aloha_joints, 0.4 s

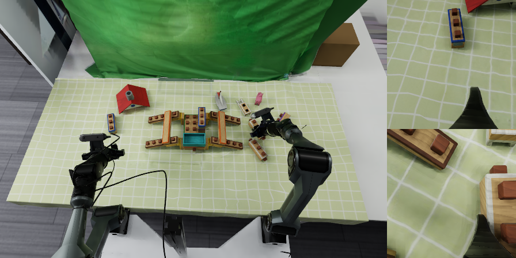R joints -5 111 -59 49 25 -77, 423 -274 20, 42 25 -87, 50 -87 0, 31. L joints 8 48 -29 0 32 1, 238 338 158, 67 10 -74, 16 -99 1, 45. Camera -83 -6 977, 45 3 -89, 5 -100 0
[0.146, 0.839, -0.513, -0.006, 0.563, 0.015, 0.45, -0.092, 1.931, -1.034, 0.854, 0.428, -1.337, 0.31]

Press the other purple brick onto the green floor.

[0.146, 0.839, -0.513, -0.006, 0.563, 0.015, 0.46, -0.092, 1.926, -1.023, 0.865, 0.425, -1.349, 0.46]
